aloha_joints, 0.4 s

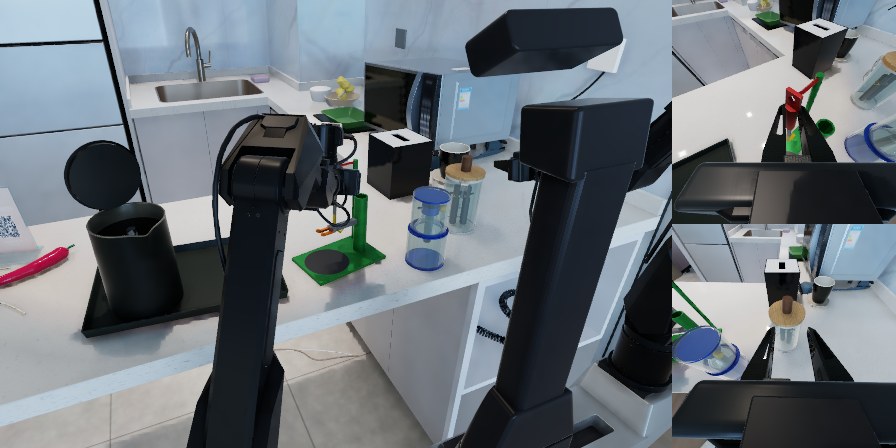R joints 4 80 -21 -47 -5 1, 351 -315 208, 97 0 -26, 0 -100 0, 41. L joints -34 124 -77 -31 1 2, 488 6 176, 80 -52 -30, -55 -83 -2, 16. Camera -278 333 533, 80 -34 -49, -39 -92 0
[-0.596, 2.157, -1.350, -0.548, 0.022, 0.030, 0.16, 0.063, 1.401, -0.363, -0.827, -0.090, 0.018, 0.40]

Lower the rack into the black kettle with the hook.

[-0.606, 2.175, -1.387, -0.524, 0.032, 0.027, 0.00, 0.063, 1.401, -0.363, -0.827, -0.090, 0.018, 0.41]
